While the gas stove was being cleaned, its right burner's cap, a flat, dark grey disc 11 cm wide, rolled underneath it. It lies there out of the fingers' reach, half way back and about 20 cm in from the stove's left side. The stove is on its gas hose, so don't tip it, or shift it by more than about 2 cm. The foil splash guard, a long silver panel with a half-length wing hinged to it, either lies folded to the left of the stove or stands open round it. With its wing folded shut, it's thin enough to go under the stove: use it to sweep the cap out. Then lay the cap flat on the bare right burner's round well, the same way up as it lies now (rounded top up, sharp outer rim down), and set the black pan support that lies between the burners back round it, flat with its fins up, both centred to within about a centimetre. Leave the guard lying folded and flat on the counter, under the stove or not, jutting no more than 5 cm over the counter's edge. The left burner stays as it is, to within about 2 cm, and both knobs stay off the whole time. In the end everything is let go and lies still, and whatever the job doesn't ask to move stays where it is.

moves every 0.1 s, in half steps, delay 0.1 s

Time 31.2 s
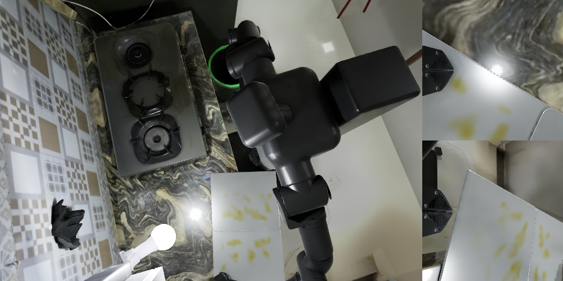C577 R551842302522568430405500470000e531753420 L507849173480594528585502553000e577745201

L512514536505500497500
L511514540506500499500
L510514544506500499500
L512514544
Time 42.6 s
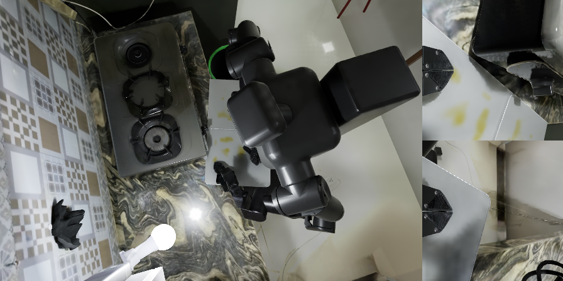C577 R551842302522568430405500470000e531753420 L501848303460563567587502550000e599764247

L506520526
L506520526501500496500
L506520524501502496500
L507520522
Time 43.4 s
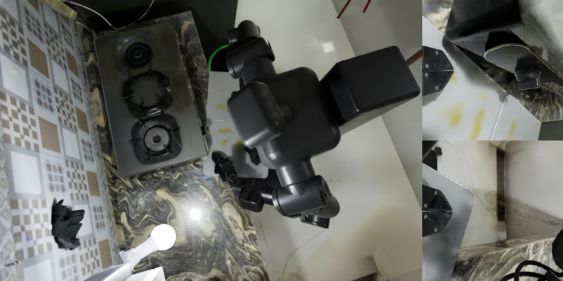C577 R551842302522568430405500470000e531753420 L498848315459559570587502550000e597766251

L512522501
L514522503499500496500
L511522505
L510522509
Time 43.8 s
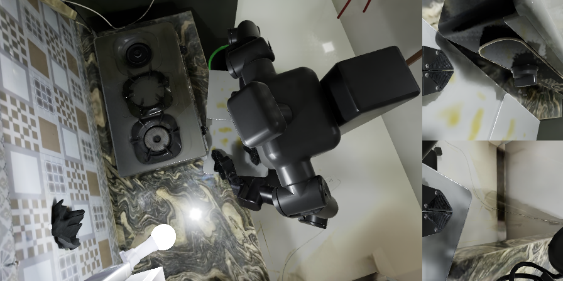C577 R551842302522568430405500470000e531753420 L498848318459558571587502549000e595767251

L511522507e491504487
L511524505499500496500e490504483
L512524501
L512524501497502495500
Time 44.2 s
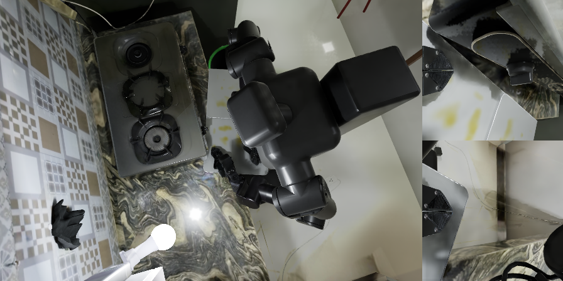C577 R551842302522568430405500470000e531753420 L497848321459556571587501549000e594767250

L512524501497500495500
L512524501497500495500
L512524501495500495500
L512524501495502495500e491502487
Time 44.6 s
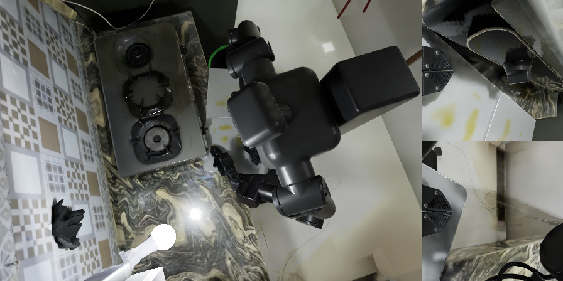C577 R551842302522568430405500470000e531753420 L497848323458556572587501549000e593768251

L514524501497502495500e490502483
L513526497497502495500
L513526499497500495500
L513526499497500495500
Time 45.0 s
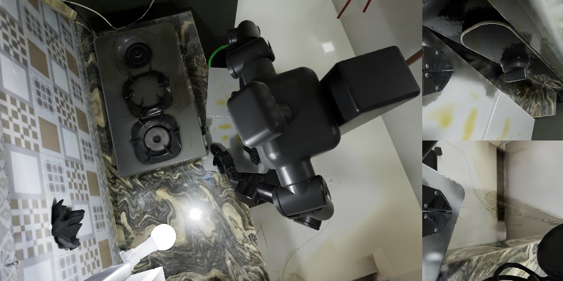C577 R551842302522568430405500470000e531753420 L497848325458555573587502549000e592768250

L514524495496500493500
L514526491496500493500
L514526491496500493500
L514526491495500495500
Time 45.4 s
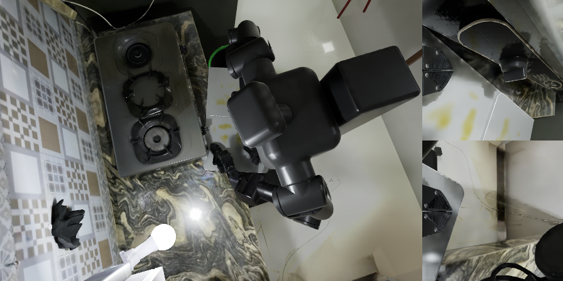C577 R551842302522568430405500470000e531753420 L496848326458554573587501549000e591769250

L500500500500500500500
hold
L502502499
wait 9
R499500487 L501504496
R495502476 L501508494
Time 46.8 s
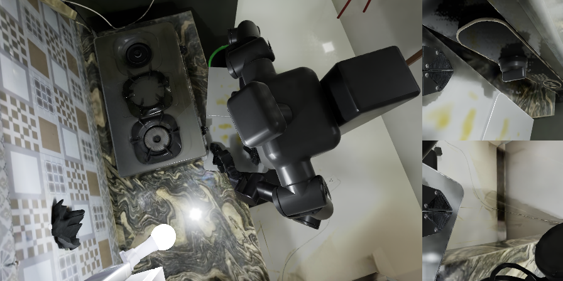C577 R551842302522569431405500470000e531753420 L496848326458554573587501549000e591769250

R493500468 L503510495
R495500470 L502512492
R497500468 L504514493
R498502475 L504516491
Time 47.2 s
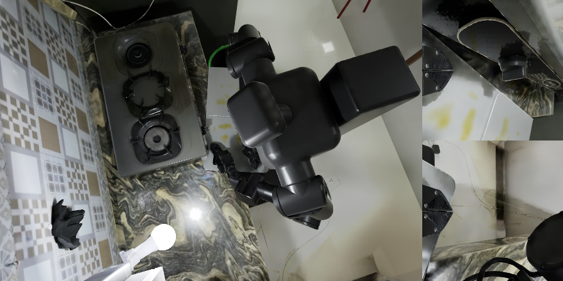C577 R549842296522569430404500471000e532756417 L496848326458554573587501549000e591769250

R496502474 L504518491e492502484
R496502472 L505520489e490502481
R495500468 L505522487
R497502468 L506524485
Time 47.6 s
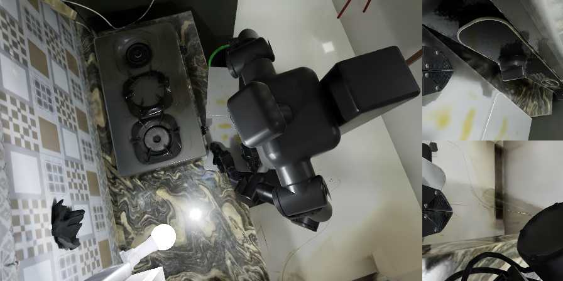C577 R548843291522569430404500471000e532760413 L496848327458553574587502549000e590769248

R497502468 L508526483
R497502468 L508528483495498497500
R495502468 L509530482495498497500
R497502479 L509530482495498495500
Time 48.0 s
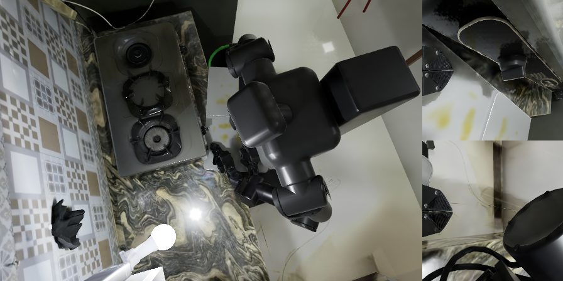C577 R547844285522569430404500471000e533763408 L496848327458552574587502548000e590769248

R500512490 L509530482495498495500
R503524495 L509530482493498494500
R502528492 L509530482493498494500
R502522492 L509530482493498494500
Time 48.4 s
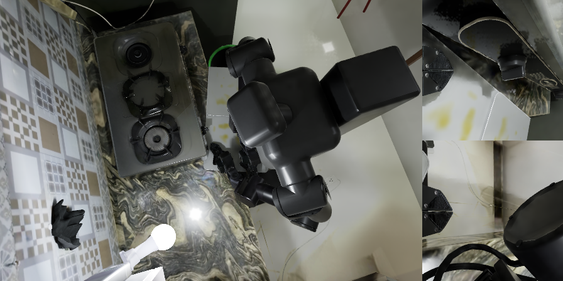C577 R546847283522569431404500470000e533764405 L496848327457551575587502548000e589769248

R501520504 L509530482493498494500e495500488
R503520513 L509530482493498494500e493500486
R503518513 L509530482493500494500
R506508518 L509530482493500494500
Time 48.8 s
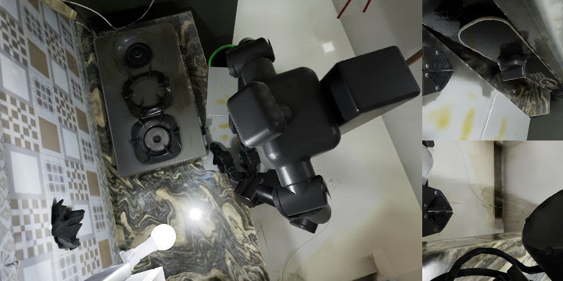C577 R547851284522568430405500470000e532765405 L496848327457551575587502548000e589769246

R511502521 L509530482493498494500
R519500525 L509530482493498494500
R520502527 L509530482494498492500
R519504523 L509530482494498492500
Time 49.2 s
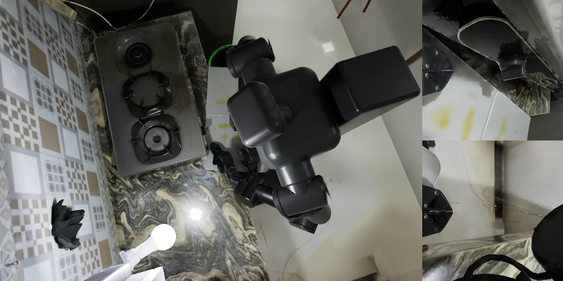C577 R548851287521568429404499471000e533763407 L496848327458551575588502548000e588769246

R521508526504498501500e514490512 L509530482493498494500
R525508531 L509530480493498494500
R526510535506500499500 L509530480493498494500
R522512536506500499500 L509530480493498494500
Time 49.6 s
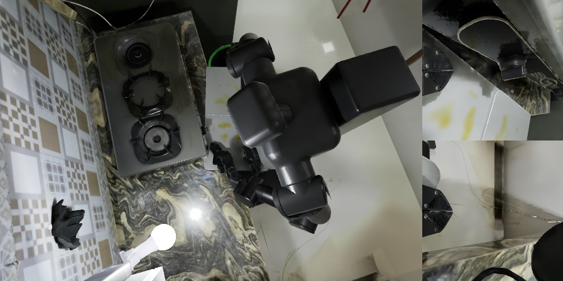C577 R552850290521568429404498470000e535762410 L496848327458551575588502548000e588769246

R524512537506498499500 L509530480493498494500
R523514541506498499500 L509530480493498494500
R525514541506498499500 L509530480493498494500
R527514543506498499500 L509530480493498494500
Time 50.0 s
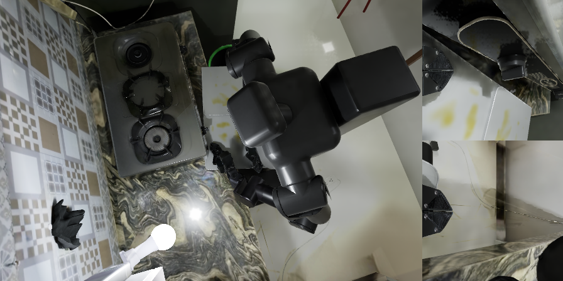C577 R554849294520568430404498471000e535759413 L496848327458551575588502548000e588769246

R527514543507498498500 L509530480493498494500
R525514543507498498500 L511530480493498494500
R500500500500500500500 L500500500500500500500
R500500500 L500500500500500500500
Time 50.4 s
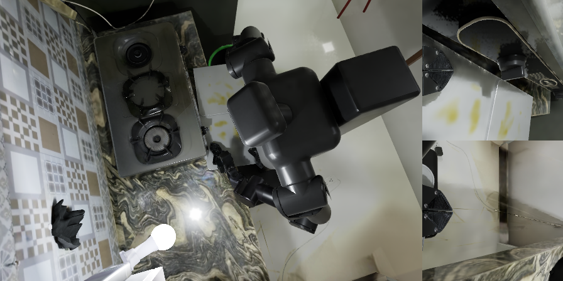C577 R557850299521569431405499470000e536757415 L496848327457551575587502548000e589769246

L501502496
R504502507 L501502496
L501502496
L499502498
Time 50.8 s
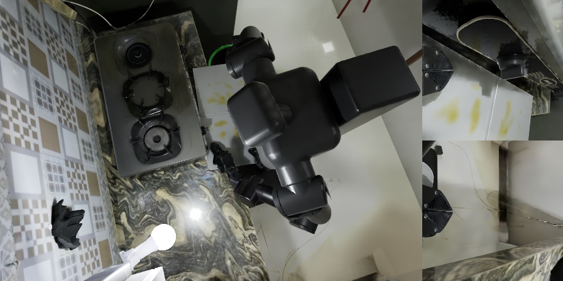C577 R557850300520569431404499471000e536757415 L496848327458551575588502548000e589769246

L499502498
L499508494
L502514490
R505502505502500499500 L503518488
R505502512 L504524484
R509502521 L504524484
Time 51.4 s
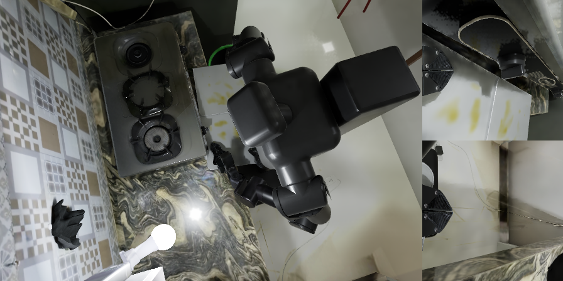C577 R557850300520569431404499471000e536757416 L496848327457549576588503548000e588769246

R514506528502498499500 L503522486
R515508532 L505522487495498497500
R516510535506500499500 L505522487495498495500
R516510535506500499500 L507522487495500495500
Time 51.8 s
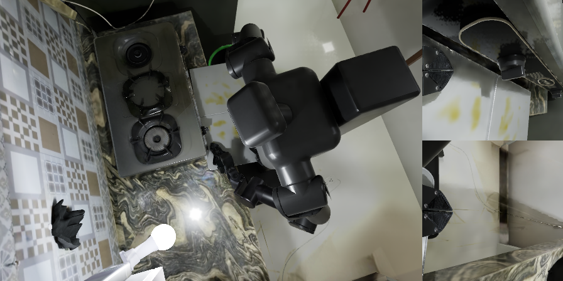C577 R559850304521569431404499470000e535755418 L496848327457549576588503548000e588769246

R516510537506498499500 L507522487495500495500
R513510540 L507522487495498495500
R513510540 L507522487497498495500
R513510540 L507522489
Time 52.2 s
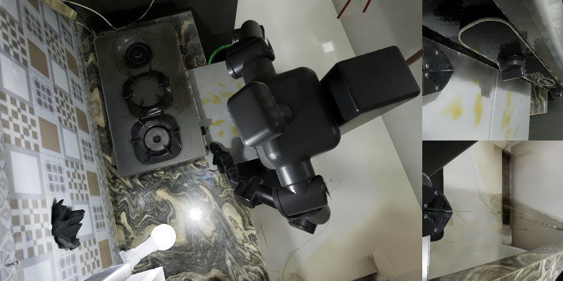C577 R561850309521570432405499470000e535752421 L496848327457549576588503548000e588769246

R511512540506500499500 L509522490495500497500
R511512540506500499500 L507522489495500497500
R509510541506498499500 L509522490495500495500
R509510541506498499500 L509522490495500495500
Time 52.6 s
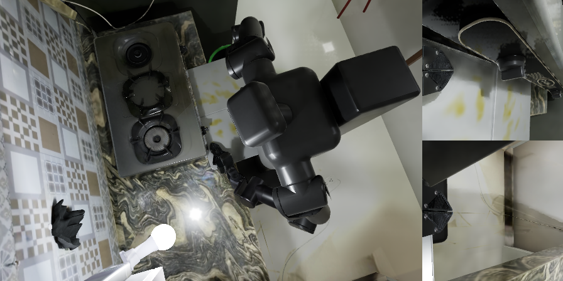C577 R563850314521571433405500470000e535750423 L496848327457549576588503548000e588770246

R507510541 L509522490495500495500
R505510538 L509522490495500495500
R505510540 L508522492495500495500
R502510542506500501500 L506522491495498495500
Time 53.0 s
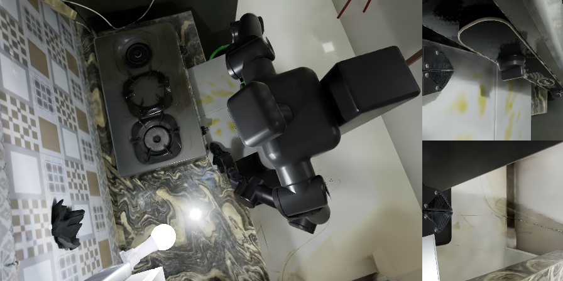C577 R564850320521571433405500470000e534747426 L496848327457549576588503548000e588770246

R500510543508500502500 L508522492495498495500
R498510541506500501500 L508522492495500495500
R497510538 L510522492495500495500
R496512540 L510522494
